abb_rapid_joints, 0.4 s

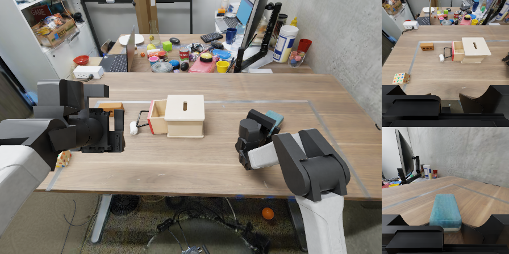R joints 12 137 74 51 53 10, 563 -260 12, 75 -65 -13, -66 -76 0, 74. L joints 1 73 71 -42 1 1, 334 253 208, 72 0 -69, 0 -100 0, 74. Camera 13 24 621, 69 2 -73, 2 -100 -1
T_ROB_R: MoveAbsJ [12.4,137.4,74.0,50.7,52.7,10.2], vmax, fine, tool0;
T_ROB_R: g_MoveTo 74.0;
T_ROB_L: MoveAbsJ [0.7,72.7,70.6,-41.7,0.6,0.7], vmax, fine, tool0;
T_ROB_L: g_MoveTo 74.0;

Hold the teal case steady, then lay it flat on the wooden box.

T_ROB_R: MoveAbsJ [12.4,136.7,72.5,49.8,51.7,10.7], vmax, fine, tool0;
T_ROB_R: g_MoveTo 73.8;
